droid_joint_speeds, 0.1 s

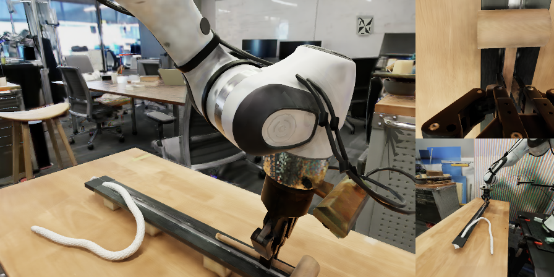R joints -40 46 16 -97 -3 136 -117, 597 -261 80, 0 17 -99, -100 -2 0, 11. Camera 222 -454 430, 71 63 -31, 66 -75 -1

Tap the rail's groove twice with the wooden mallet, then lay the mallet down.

[0.02, 0.00, -0.02, 0.00, 0.01, 0.01, 0.00, 1.00]
